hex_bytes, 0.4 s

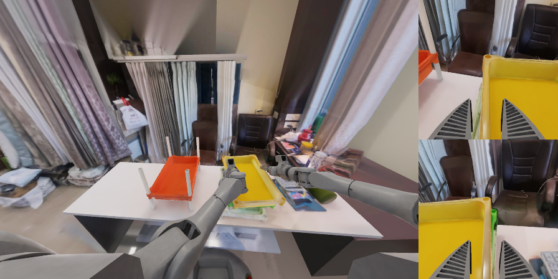R 415 586 680, -10 56 83, 99 7 7, 50. L 132 592 659, 0 55 83, 99 -10 7, 51. Base. Camera 822, 0 46 89, 100 0 0

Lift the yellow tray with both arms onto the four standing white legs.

6C580F8F07FA80E7F99806A67FF8E37F480080696D800800800
